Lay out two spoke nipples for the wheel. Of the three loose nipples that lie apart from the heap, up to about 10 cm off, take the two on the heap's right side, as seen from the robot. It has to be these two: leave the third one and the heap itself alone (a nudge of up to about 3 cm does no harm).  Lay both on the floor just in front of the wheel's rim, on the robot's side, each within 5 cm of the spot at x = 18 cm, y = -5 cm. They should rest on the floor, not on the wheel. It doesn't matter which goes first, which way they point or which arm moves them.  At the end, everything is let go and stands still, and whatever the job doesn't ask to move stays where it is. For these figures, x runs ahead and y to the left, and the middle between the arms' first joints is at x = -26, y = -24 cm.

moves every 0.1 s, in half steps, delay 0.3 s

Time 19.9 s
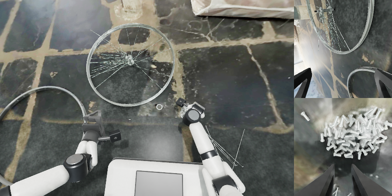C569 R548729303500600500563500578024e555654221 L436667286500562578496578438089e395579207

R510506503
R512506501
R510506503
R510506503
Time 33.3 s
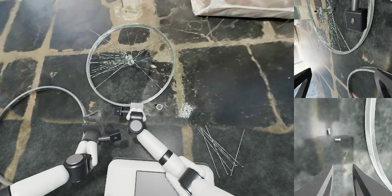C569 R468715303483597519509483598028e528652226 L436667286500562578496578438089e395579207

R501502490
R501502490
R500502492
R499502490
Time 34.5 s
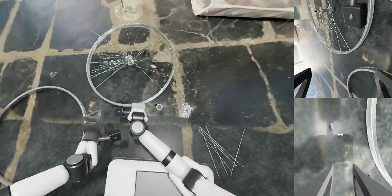C569 R470713302484597518509484598028e531653226 L436667286500562578496578438089e395579207

hold
hold
hold
hold
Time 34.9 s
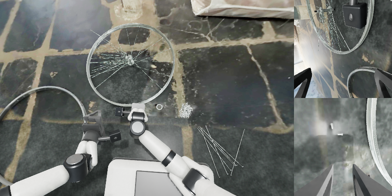C569 R470713302484597518509484598028e531653226 L436667286500562578496578438089e395579207

hold
hold
hold
hold
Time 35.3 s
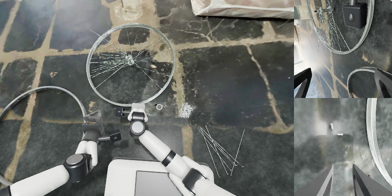C569 R470713302484597518509484598028e531653226 L436667286500562578496578438089e395579207

done
